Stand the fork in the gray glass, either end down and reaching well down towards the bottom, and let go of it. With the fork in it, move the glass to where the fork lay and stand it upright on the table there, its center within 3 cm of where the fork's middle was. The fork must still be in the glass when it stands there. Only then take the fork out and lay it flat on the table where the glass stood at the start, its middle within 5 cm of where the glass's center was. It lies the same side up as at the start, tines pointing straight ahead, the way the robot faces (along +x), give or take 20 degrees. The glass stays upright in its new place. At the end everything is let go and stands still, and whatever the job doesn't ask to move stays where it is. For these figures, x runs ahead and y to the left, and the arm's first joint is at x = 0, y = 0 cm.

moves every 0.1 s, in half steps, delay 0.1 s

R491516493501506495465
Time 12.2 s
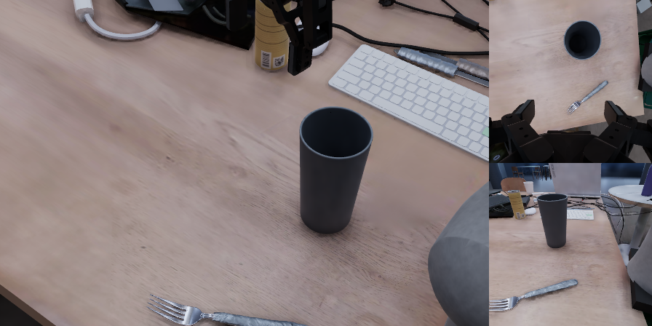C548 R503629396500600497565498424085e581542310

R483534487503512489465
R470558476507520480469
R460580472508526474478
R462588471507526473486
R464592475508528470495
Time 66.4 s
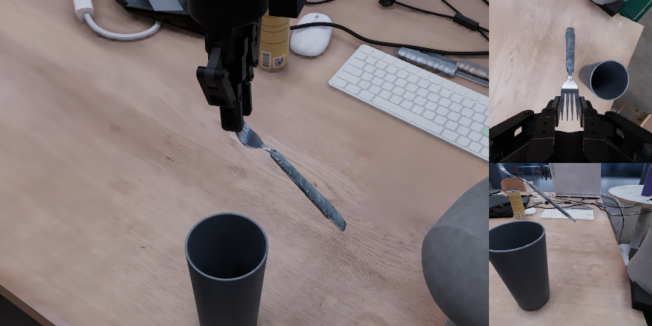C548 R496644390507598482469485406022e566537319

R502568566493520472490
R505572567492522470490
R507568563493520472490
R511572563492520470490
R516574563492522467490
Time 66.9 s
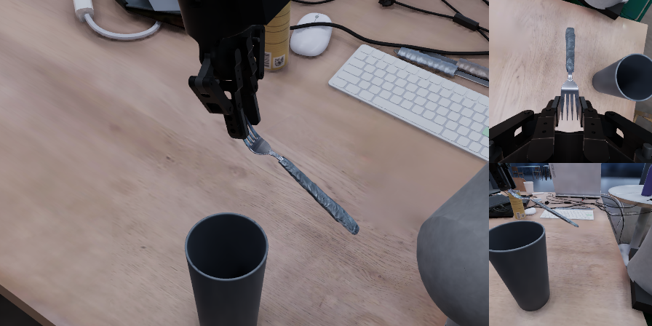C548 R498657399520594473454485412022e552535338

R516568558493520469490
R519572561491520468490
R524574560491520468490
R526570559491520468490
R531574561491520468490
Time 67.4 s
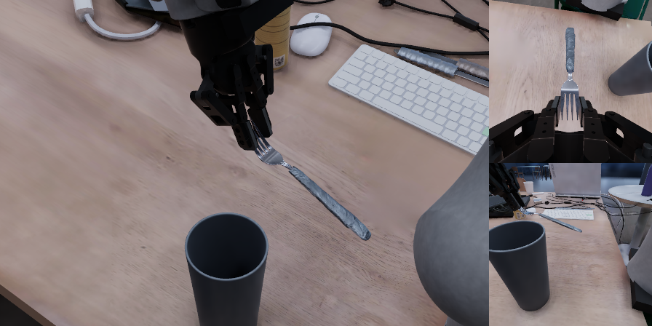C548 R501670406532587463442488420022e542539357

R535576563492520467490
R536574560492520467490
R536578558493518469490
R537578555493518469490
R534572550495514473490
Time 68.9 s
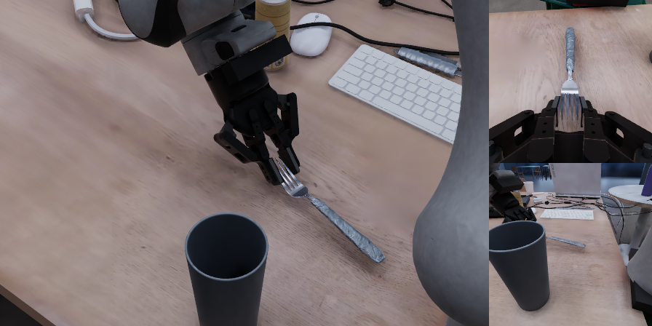C548 R511698417544570444425495435022e527562389

R509524520509498495490
R509520523510498497490
R507516524510498497490
R507512524510498497490
R507510524510496497490
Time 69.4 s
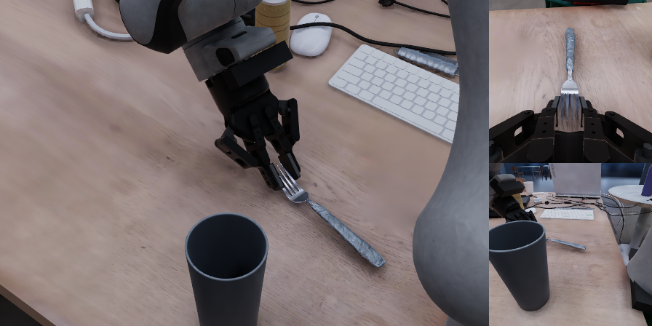C548 R511700417545569443424495435022e527564390

R508508521510496497490
R508508521510496497490
R506506518508498498490
R503504510505498497490
R500502504
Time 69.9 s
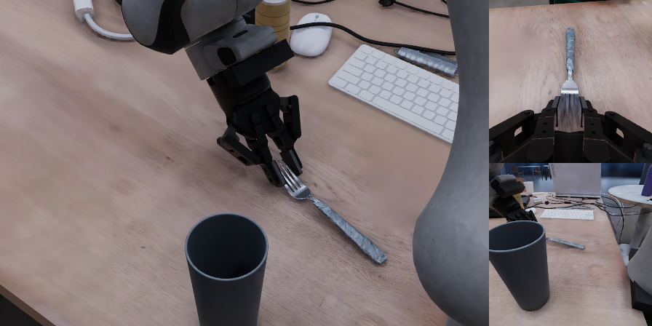C548 R512701419546571446425498434022e526564390

hold
hold
hold
hold
hold
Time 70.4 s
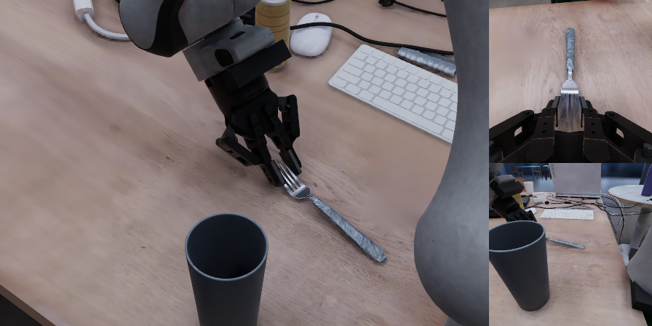C548 R512702419547571447425499433022e526564390

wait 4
R500500500500500500540
R500500500500500500540
R500500500500500500540
R500500500500500500540
R498480504500500500540
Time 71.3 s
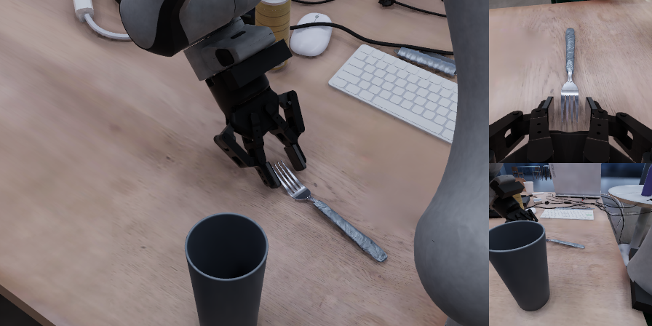C548 R512701420547571447425499433044e526564390

R492460507500500500537
R488418514500500500528
R482380517500500500520
R481374516498500501512
R482382508
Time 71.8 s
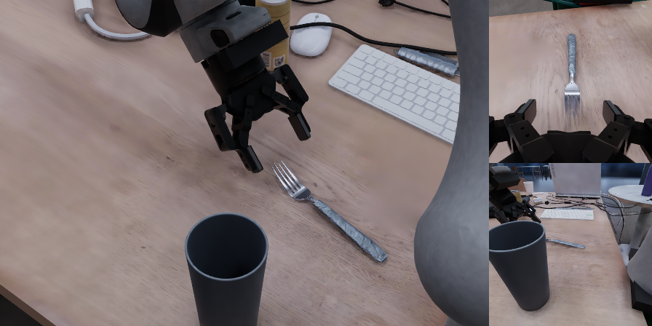C548 R510694423547571447425501434083e527562388

R487420498
R493454488
R496478481495500503500
R498488480493500504500
R498490480493500504500
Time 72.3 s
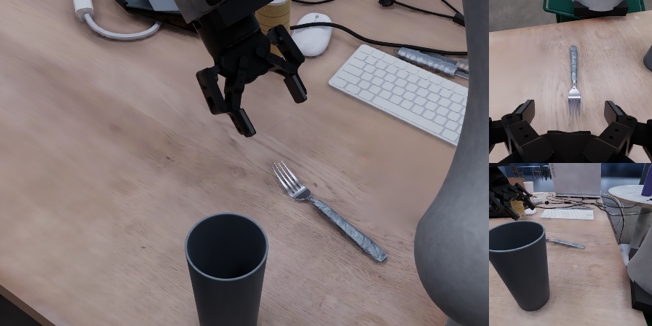C548 R509682426547572449425502434085e529557384

R498490480493500504500
R496490481495500503500
R498492485
R498492489
R500494493
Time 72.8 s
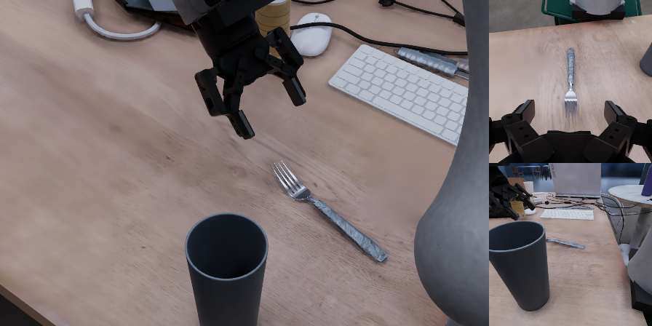C548 R508682424547571447425500434085e529557384

R502494496
hold
hold
hold
hold
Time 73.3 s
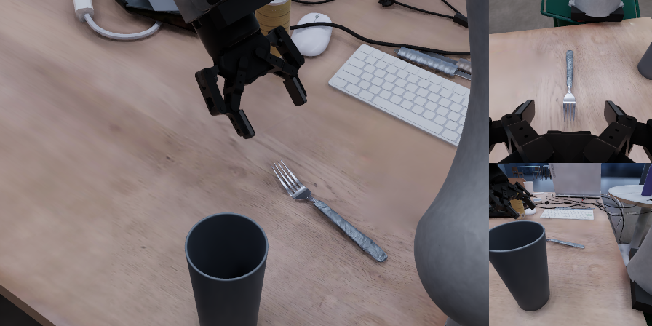C548 R508681423547571447425499434085e529556383

R499504503
R499504503
R499504503
R499504503
R499504503
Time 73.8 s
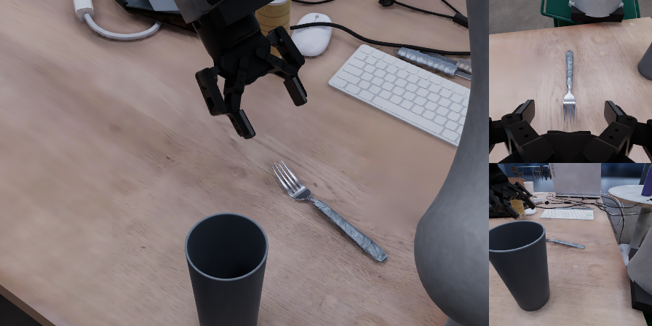C548 R509681423547571447425499434085e529556383

R499504503
R499504503
R499504503
R499504503
R499504503
